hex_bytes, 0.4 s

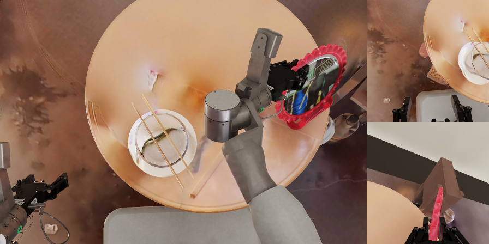R 258 998 350, 71 45 55, 71 -42 -57, 19. L -285 998 102, 18 82 54, 97 -23 2, 69. Camera 1199, 0 98 22, 100 0 0

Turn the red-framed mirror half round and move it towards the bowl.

7AE81E79E8057F5803EC6800800800800800800038
